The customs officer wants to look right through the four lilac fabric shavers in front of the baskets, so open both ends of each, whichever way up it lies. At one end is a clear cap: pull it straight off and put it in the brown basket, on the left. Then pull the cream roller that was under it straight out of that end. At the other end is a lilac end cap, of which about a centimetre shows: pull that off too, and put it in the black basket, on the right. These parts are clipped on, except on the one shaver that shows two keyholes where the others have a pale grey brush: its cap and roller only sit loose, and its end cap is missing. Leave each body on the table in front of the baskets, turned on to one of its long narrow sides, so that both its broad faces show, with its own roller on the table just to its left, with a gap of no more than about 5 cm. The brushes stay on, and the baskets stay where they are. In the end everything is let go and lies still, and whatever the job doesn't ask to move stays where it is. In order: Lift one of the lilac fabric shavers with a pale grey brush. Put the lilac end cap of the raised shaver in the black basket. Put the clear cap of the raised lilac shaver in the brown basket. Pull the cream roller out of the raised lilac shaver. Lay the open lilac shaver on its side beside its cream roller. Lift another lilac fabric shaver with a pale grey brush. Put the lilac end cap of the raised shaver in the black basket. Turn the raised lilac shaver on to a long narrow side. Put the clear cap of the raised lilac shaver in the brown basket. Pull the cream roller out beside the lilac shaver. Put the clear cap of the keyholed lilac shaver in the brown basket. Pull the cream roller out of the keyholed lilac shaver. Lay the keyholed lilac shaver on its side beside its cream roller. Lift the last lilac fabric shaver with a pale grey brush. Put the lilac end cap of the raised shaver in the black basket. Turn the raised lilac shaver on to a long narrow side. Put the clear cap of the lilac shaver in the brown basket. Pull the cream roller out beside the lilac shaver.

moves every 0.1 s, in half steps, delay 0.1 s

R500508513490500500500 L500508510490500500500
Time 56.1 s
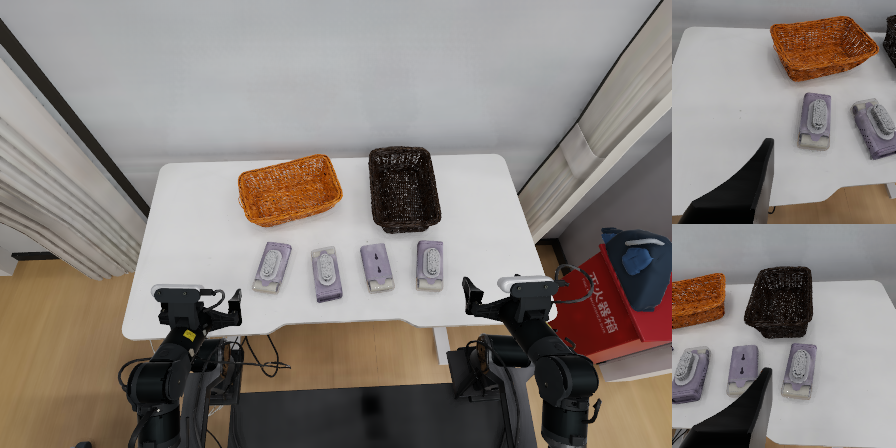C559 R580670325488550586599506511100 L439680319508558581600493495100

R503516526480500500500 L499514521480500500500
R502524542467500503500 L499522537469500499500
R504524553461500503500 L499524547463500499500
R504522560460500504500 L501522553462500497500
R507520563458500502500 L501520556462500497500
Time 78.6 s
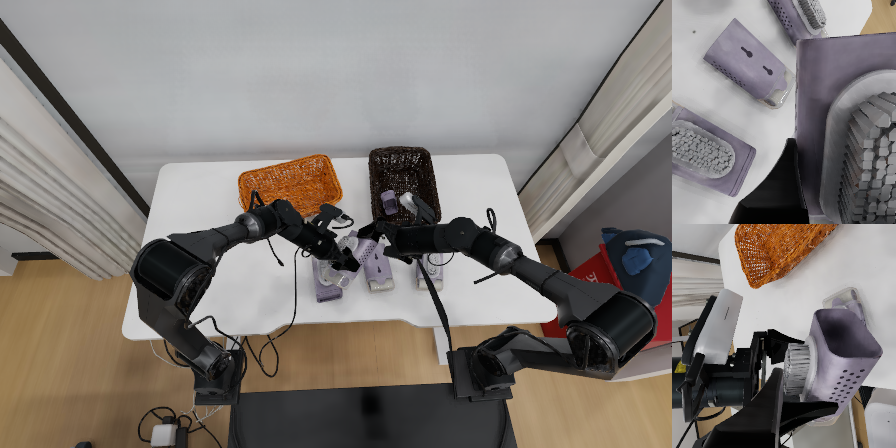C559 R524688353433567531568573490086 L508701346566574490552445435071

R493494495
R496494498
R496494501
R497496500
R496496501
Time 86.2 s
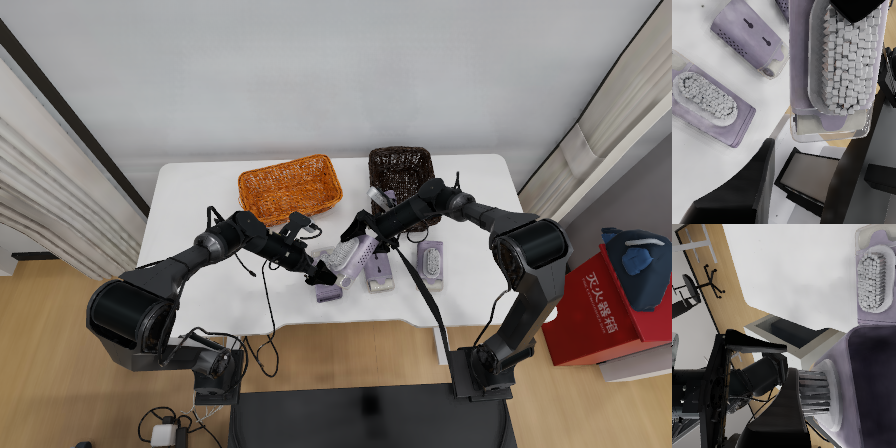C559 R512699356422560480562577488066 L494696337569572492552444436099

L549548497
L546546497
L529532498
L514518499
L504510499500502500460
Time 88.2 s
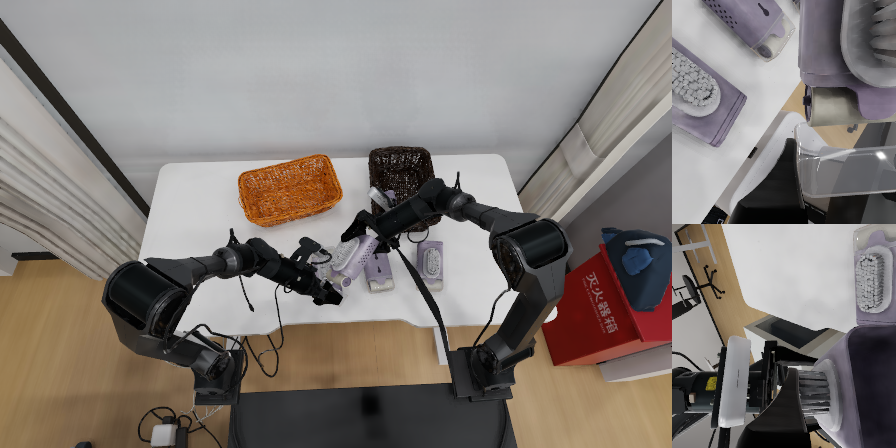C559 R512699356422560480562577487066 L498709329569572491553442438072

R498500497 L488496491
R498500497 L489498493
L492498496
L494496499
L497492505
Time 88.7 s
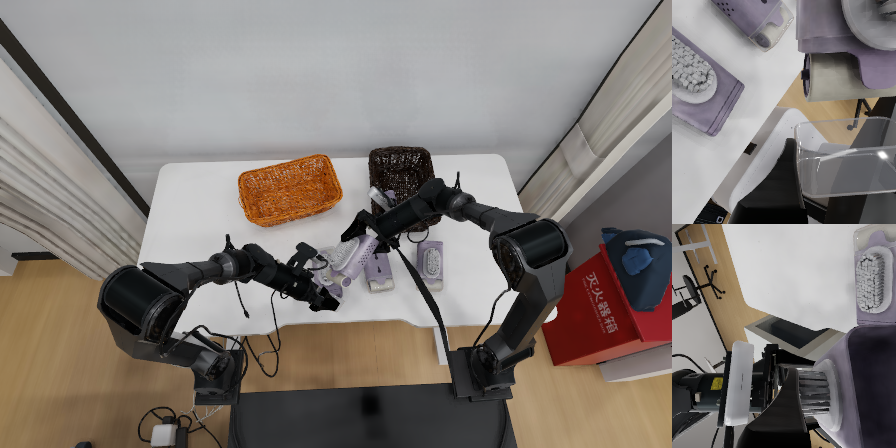C559 R512699356422560480562577487066 L496710326569572491552442438072

L498492507
L498492507
L498492507
L498494504
hold
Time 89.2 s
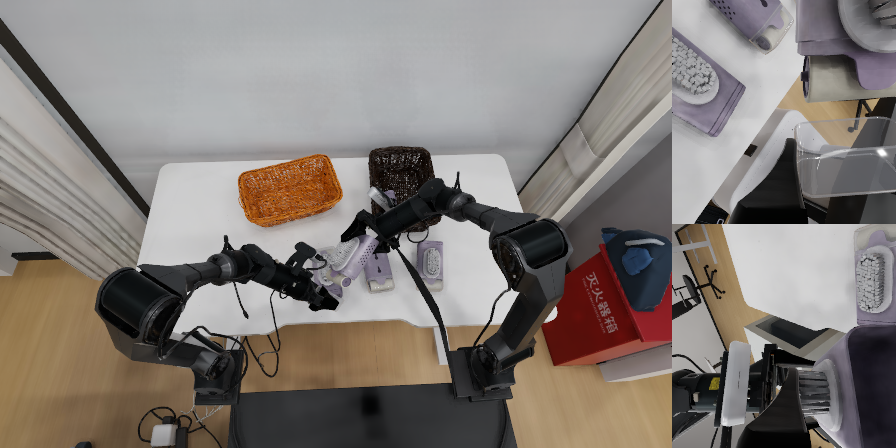C559 R512699356422560480562577487066 L496710327569572492553442437072

hold
hold
hold
L479484496
L455466492
L438458498498496504490
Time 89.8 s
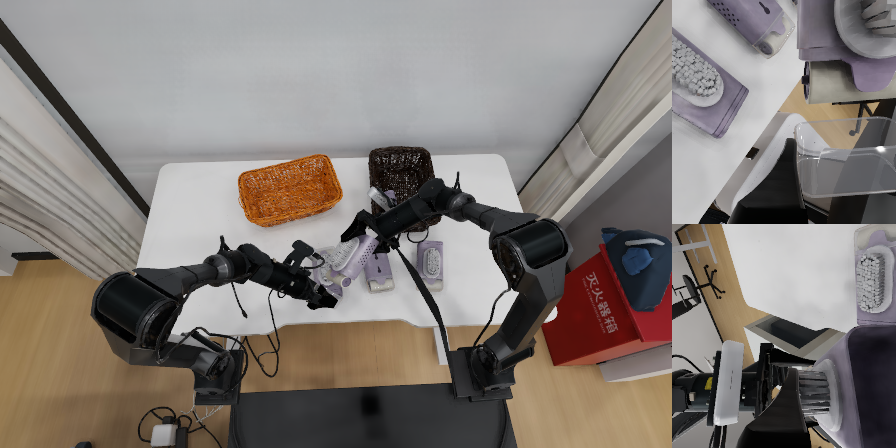C559 R512699356422560480562577487066 L494708328570571495553443437072

L431458503493494508490
L438464508492494509490
L452474536493488511490
L463484560494482515490
L469492573494478518490
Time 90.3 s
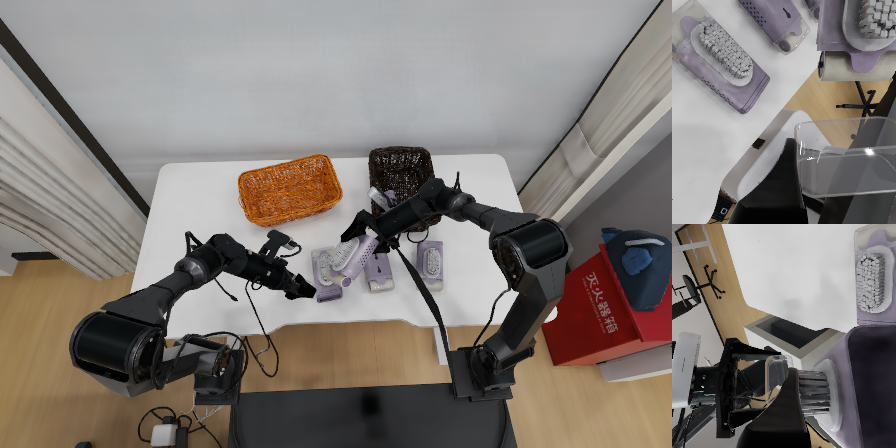C559 R512699356422560480562577487066 L482700333566575500561445443072

L471498579492474519490
L470504582490472520490
L470506585492472519490
L470508588493470521490
L468510592495470519490
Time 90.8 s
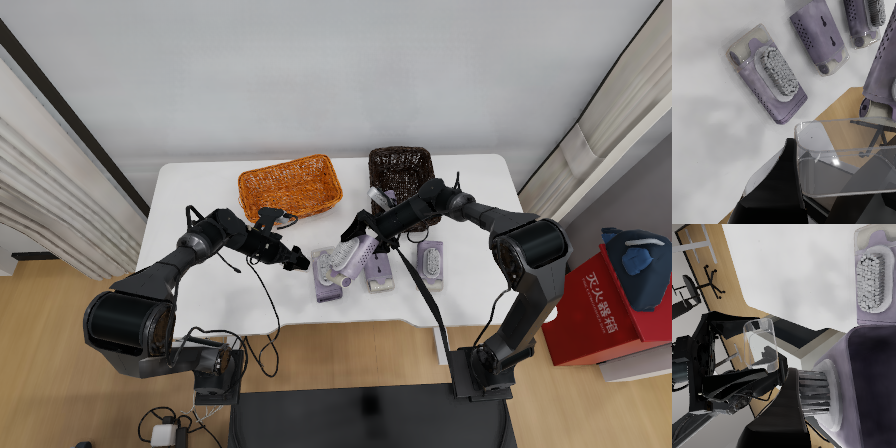C559 R512699356422560480562577487066 L477699346558582505575450457072

L468510592495470519490
L468512592495470519490
L468514592496470521490
L469516590496470521490
L468518592496470521490
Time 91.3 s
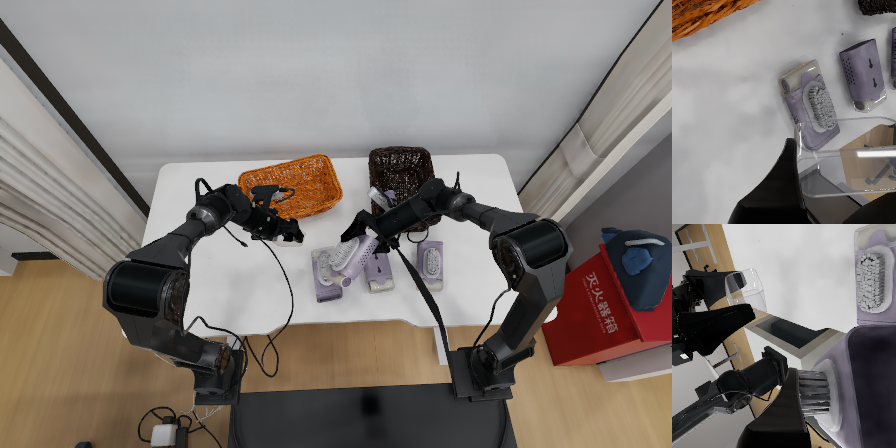C559 R512699356422560480562577487066 L472701363545589511588459476072

L468520592496470521490
L468522592496470521490
L468524592496470521490
L468526589495470519490
L467528587495472519490
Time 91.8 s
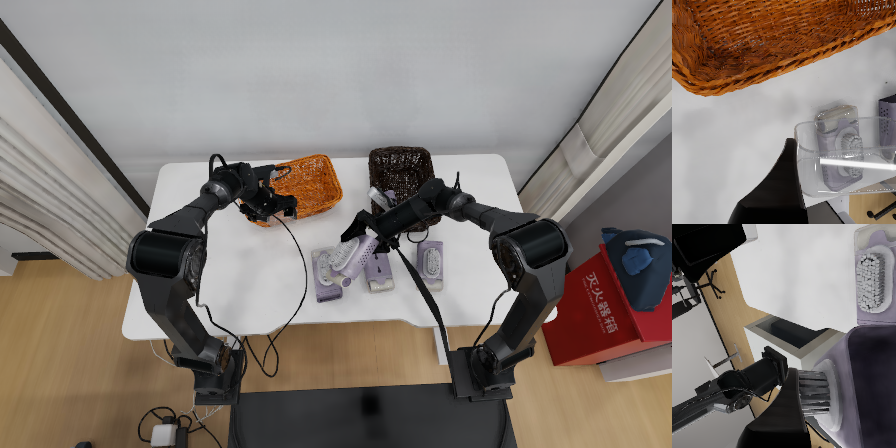C559 R512699356422560480562577487066 L466706383528595516596472498072

L476520557496480514490
L477522554496480514490
L476524563495478517490
L470528578495474519490
L475522555497480515490
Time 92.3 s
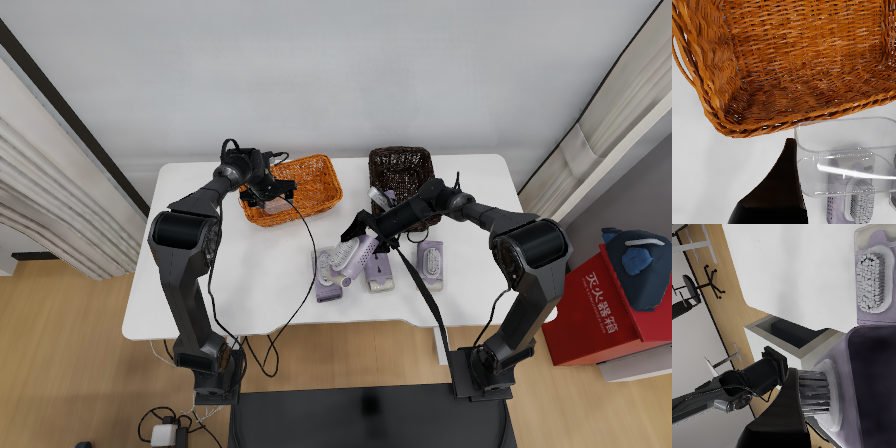C559 R512699356422560480562577487066 L462711394518597516597480512072

L476532550494482515490
L477542554494480515490
L477544551493482513490
L480558536491486512490
L484570525490490510490
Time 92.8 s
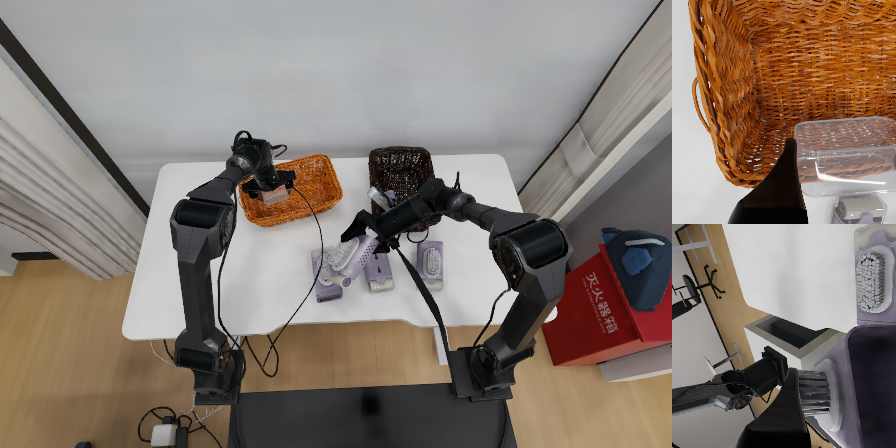C559 R512699356422560480562577487066 L459720406507599514596490525072

L488582514489494509490
L491586507489496509490
L492576506491498507490
L495566509494498505490
L494538512
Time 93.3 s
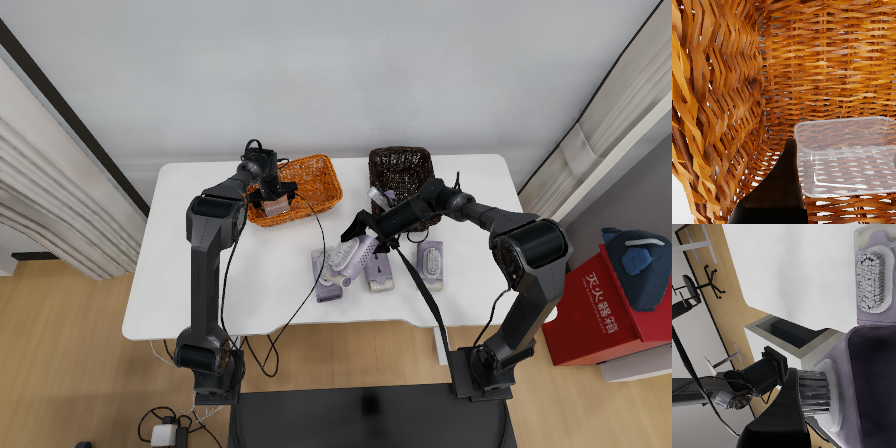C559 R512699356422560480562577487066 L458735405503600504596496528072

L496516514
L496502514504500502520
L497498515504500502520
L497500512504500502517
L496500511
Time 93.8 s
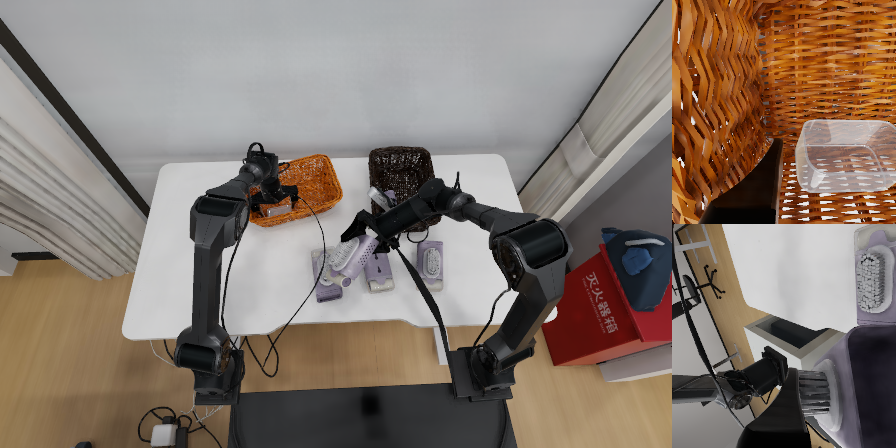C559 R512699356422560480562577487066 L458739406503600503596497528090

L496502508
L498500507
L498500504
L500470503503498500500
L501442502507500499500
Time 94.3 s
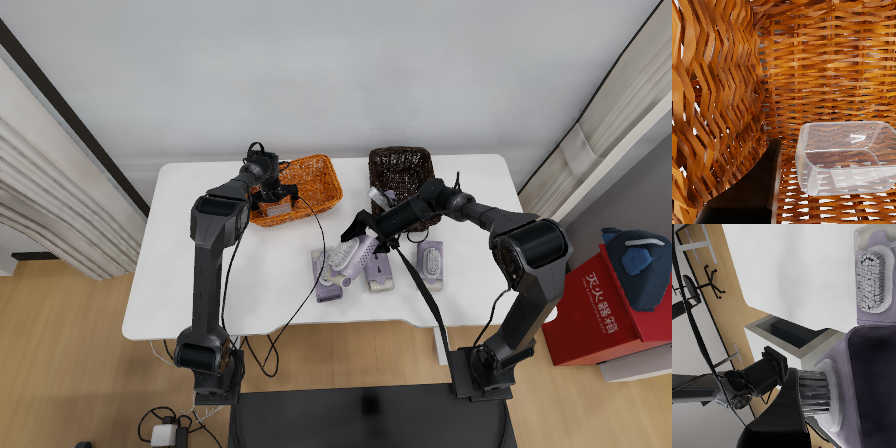C559 R512699356422560480562577487066 L457739407502600504596497528091

L501418489508504497500
L501408476508508494500
L503412462507510492500
L504442463502508493500
L509454450501514489500
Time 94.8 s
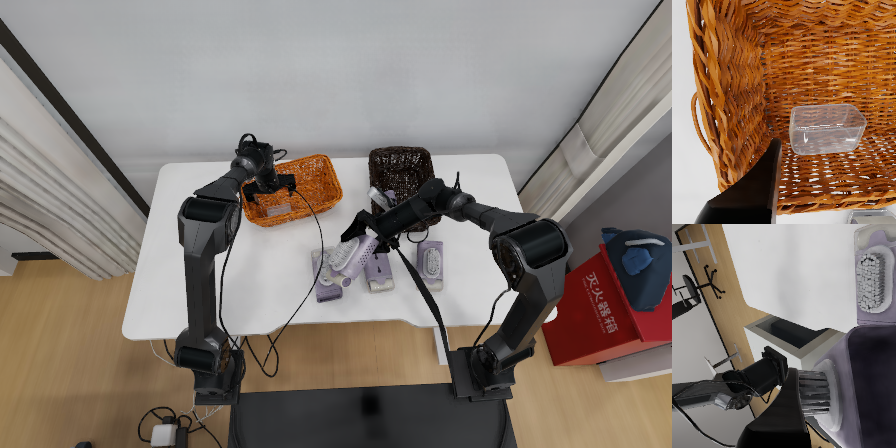C559 R512699356422560480562577487066 L457722406505599513597492524091

L512456434500520484500
L515450425504524482500
L515458445505520483500
L517460444506520485500
L519458437506522482500
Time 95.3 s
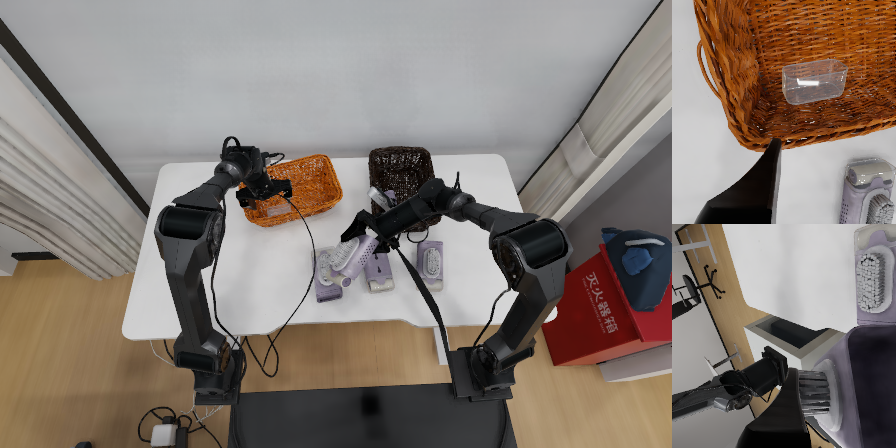C559 R512699356422560480562577487066 L458714394515598513598483512091

L522454424507526479500
L519464444505520483500
L524466443506520485500
L528466435506522482500
L530462422507526479500
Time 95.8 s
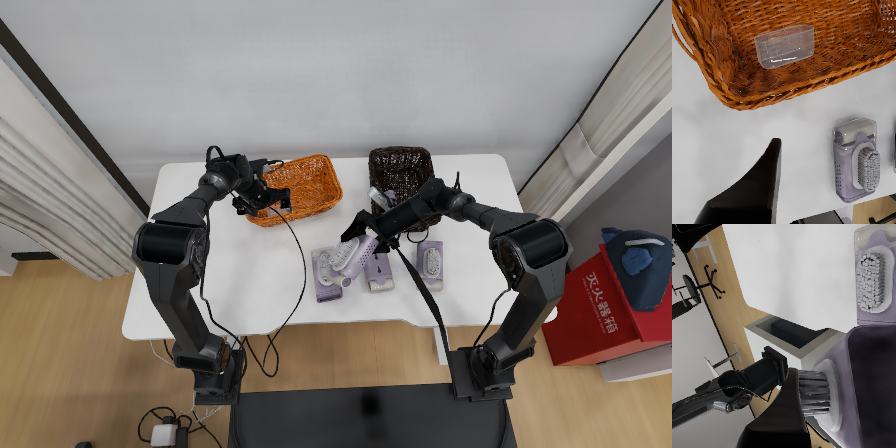C559 R512699356422560480562577487066 L461706383527595514596473498091

L525470445505520483500
L529474444505520483500
L535474432504522482500
L541472417505528481500
L533480438503520485500
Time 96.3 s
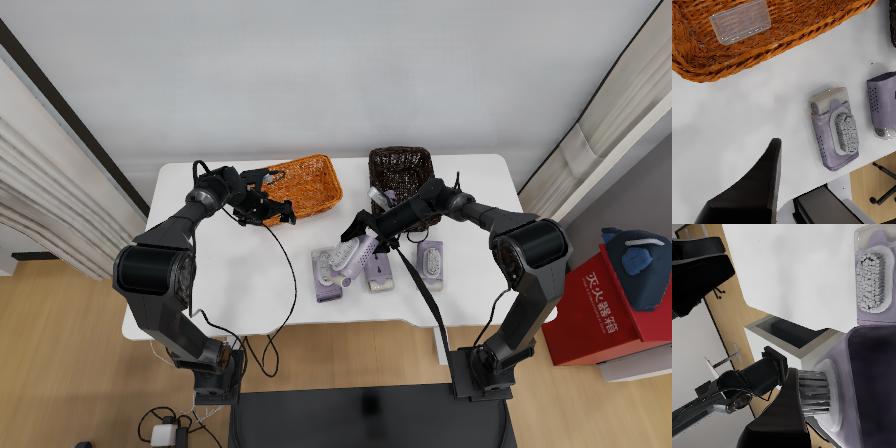C559 R512699356422560480562577487066 L466700370540590515591463481091

L537482437502520483500
L545484428502524483500
L554482414502530480500
L544486433500524484500
L546488433502522483500
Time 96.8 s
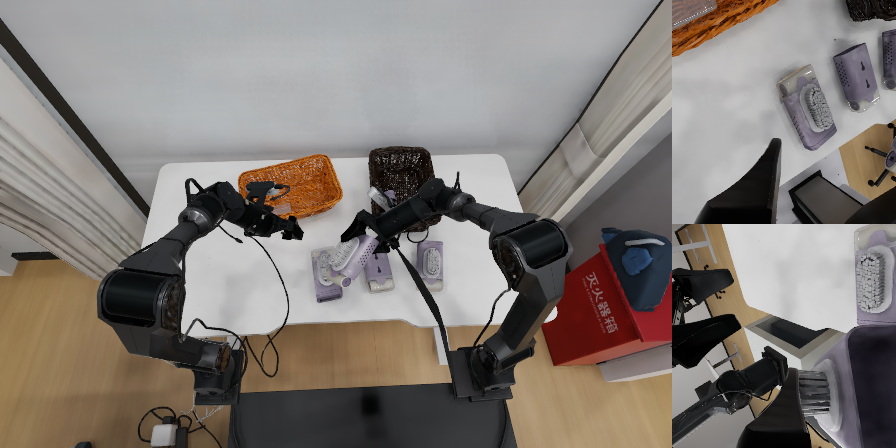C559 R512699356422560480562577487066 L472696360550586512584456467091

L554488427502524480500
L561488416504528479500
L549490436502522483500
L547492440503520485500
L545494441503520485500
